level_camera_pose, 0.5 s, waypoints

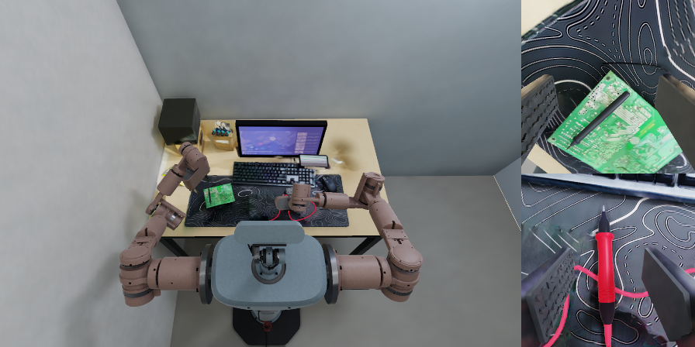R 123 1258 587, -3 85 52, 100 -1 8, 48. L -310 1222 640, 0 100 0, 55 0 84, 69. Camera 1321, -1 86 50, 100 1 0
R531815397497585552600499508048 L422806410500600500555500584069

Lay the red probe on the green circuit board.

R529822401493583555599501511033 L423806410499600501554500584070
